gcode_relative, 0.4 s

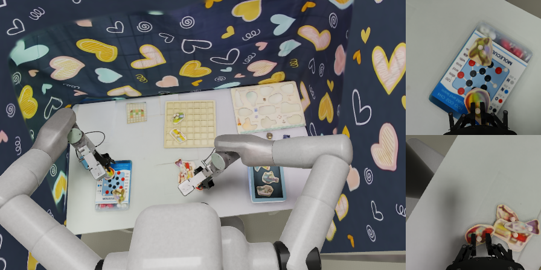R 290 -30 32, -10 38 -92, 85 52 12, 18. L 373 328 36, -32 -20 -93, -53 85 0, 9. Camera 27 -40 1206, 36 -2 -93, -9 -100 -2

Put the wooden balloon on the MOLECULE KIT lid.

T1 G91 G1 X-0.5 Y2.3 Z-6.4 A0.2 B0.0 C-0.1 S0.0
T2 G91 G1 X0.6 Y-0.2 Z-5.0 A0.4 B-0.5 C0.1 S23.6
